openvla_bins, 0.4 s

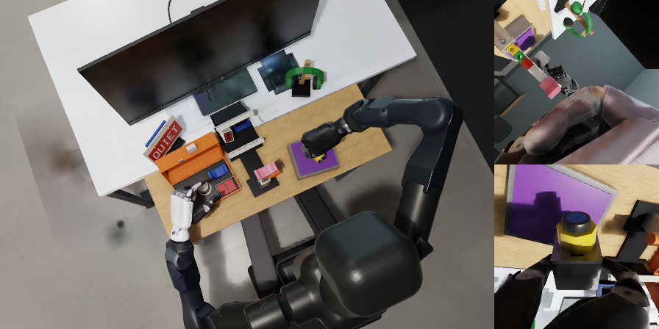R 213 -53 1350, -25 6 97, -77 59 -24, 45, tips 17 86 173, 17 147 187, 0 92 117, -19 97 120, -36 104 117. L -115 75 1194, 75 -62 24, -41 -71 -57, 50, tips -5 86 166, -4 153 177, 10 97 113, 24 100 112, 41 104 109. Camera 1456, 0 -20 -98

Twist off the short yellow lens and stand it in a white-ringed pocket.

109 123 101 102 123 159 0 128 128 128 128 128 128 128 128 128 128 128 128 128 128 128 152 98 114 129 102 155 152 128 128 128 128 128 128 128 128 128 128 128 128 128 128 128
